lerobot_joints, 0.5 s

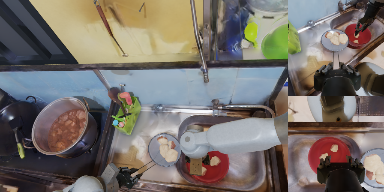R joints 15 56 -87 104 -15 -4 -62, 368 -116 150, 1 0 -100, 34 94 0, 57. L joints -29 -23 102 -122 -78 29 -7, 375 139 223, 29 -42 -86, -82 -58 0, 26. Camera 148 -70 1158, 54 10 -84, -18 -95 -24
{"right_j1.pos": 15.2, "right_j2.pos": 56.5, "right_j3.pos": -86.6, "right_j4.pos": 104.1, "right_j5.pos": -15.0, "right_j6.pos": -4.1, "right_j7.pos": -62.4, "right_grip.pos": 56, "left_j1.pos": -28.7, "left_j2.pos": -22.6, "left_j3.pos": 102.2, "left_j4.pos": -122.2, "left_j5.pos": -78.3, "left_j6.pos": 28.7, "left_j7.pos": -6.7, "left_grip.pos": 26}

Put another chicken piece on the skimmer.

{"right_j1.pos": 9.7, "right_j2.pos": 55.0, "right_j3.pos": -86.4, "right_j4.pos": 102.4, "right_j5.pos": -13.2, "right_j6.pos": -14.4, "right_j7.pos": -59.7, "right_grip.pos": 56, "left_j1.pos": -28.7, "left_j2.pos": -22.6, "left_j3.pos": 102.2, "left_j4.pos": -122.2, "left_j5.pos": -78.3, "left_j6.pos": 28.7, "left_j7.pos": -6.7, "left_grip.pos": 0}
